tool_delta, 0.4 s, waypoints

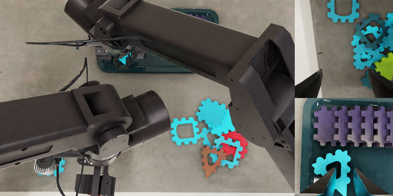R -48 682 389, 3 93 37, 100 -4 1, 23. L -83 632 142, -16 99 5, 7 -4 100, 61. Camera 701, 0 93 37, 100 0 0

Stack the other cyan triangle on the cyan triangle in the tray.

R504503489499500500501 L500500500500500500499
